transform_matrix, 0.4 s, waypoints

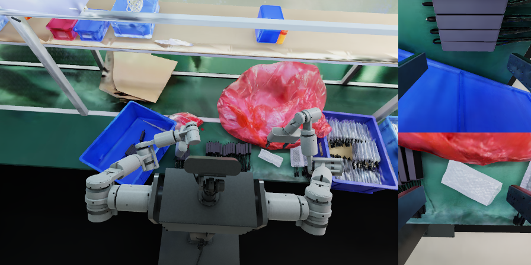R 424 -414 154, 5 2 -100, 1 -100 -2, 94. L 388 185 79, -1 31 -95, -100 -1 1, 93. Camera -175 39 1275, 51 1 -86, 5 -100 2
right matrix: 0.999 0.011 0.049 0.424 0.010 -1.000 0.016 -0.414 0.050 -0.015 -0.999 0.154; gripper: 0.094
left matrix: 0.003 -1.000 -0.008 0.388 -0.951 -0.006 0.309 0.185 -0.309 0.007 -0.951 0.079; gripper: 0.093

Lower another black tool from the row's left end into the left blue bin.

right matrix: 0.999 0.009 0.049 0.424 0.009 -1.000 0.015 -0.414 0.050 -0.015 -0.999 0.154
left matrix: -0.004 -1.000 -0.003 0.386 -0.952 0.003 0.307 0.192 -0.307 0.004 -0.952 0.040; gripper: 0.094
